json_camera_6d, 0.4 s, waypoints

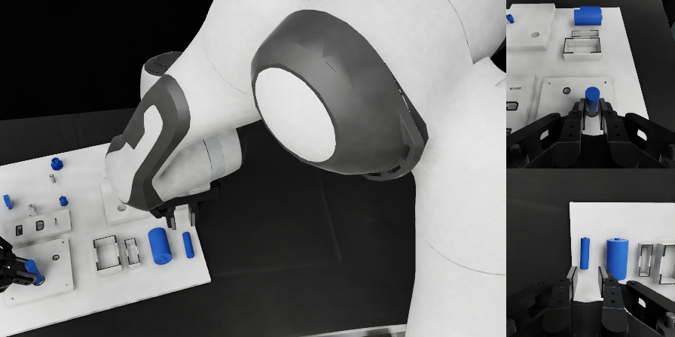R -122 85 977, -5 68 73, -96 18 -23, 26. L -379 170 937, 68 33 66, 27 71 -64, 15. Camera 858, 0 -67 -74
{"right": {"position": [-0.122, 0.085, 0.977], "rotation": [0.289, 0.713, -0.638, -0.956, 0.183, -0.229], "gripper": 0.026}, "left": {"position": [-0.379, 0.170, 0.937], "rotation": [0.684, -0.615, -0.392, 0.272, 0.714, -0.645], "gripper": 0.015}}

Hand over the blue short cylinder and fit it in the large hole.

{"right": {"position": [-0.120, 0.087, 0.995], "rotation": [0.247, 0.718, -0.650, -0.969, 0.187, -0.162], "gripper": 0.026}, "left": {"position": [-0.378, 0.169, 0.936], "rotation": [0.678, -0.621, -0.394, 0.278, 0.712, -0.644], "gripper": 0.000}}
